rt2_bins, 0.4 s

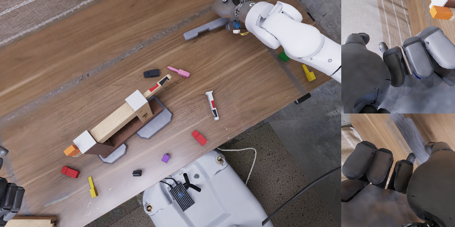R 684 -408 103, 10 -28 -95, -98 16 -15, 22, tips -21 -149 234, -17 -174 233, -4 -138 138, 19 -142 130, 32 -145 124. L 554 256 370, 34 -93 17, 64 9 -76, 23, tips -47 150 227, -45 180 228, -18 138 131, 4 142 127, 22 145 123. Camera 386 2 768, 18 -11 -98, -54 -84 0

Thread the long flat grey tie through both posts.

0 109 186 174 123 100 136 255 128 128 128 128 128 128 128 128 128 128 128 128 128 128 128 129 120 133 156 98 89 186 128 128 128 128 128 128 128 128 128 128 128 128 128 128 128
